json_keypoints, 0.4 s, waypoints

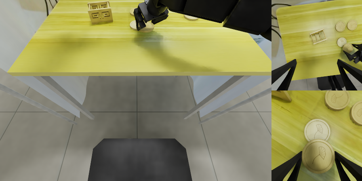R 703 -19 35, 41 25 -88, 53 -85 1, 76. L 741 221 272, 31 -5 -95, -13 -99 1, 99. Base. Camera 217 25 310, 49 0 -87, 0 -100 0
{"right": {"points": [653.5, -49.0, 140.6, 677.3, 21.6, 34.9, 728.0, -59.9, 35.6]}, "left": {"points": [703.3, 227.0, 385.5, 733.0, 162.3, 272.0, 748.6, 280.4, 271.3]}, "base": [0.0, 0.0, 0.000]}

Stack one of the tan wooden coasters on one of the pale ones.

{"right": {"points": [663.6, -42.1, 137.9, 692.3, 22.4, 32.3, 736.0, -48.1, 33.8]}, "left": {"points": [703.3, 227.0, 385.5, 733.0, 162.1, 272.1, 748.6, 280.3, 271.2]}}
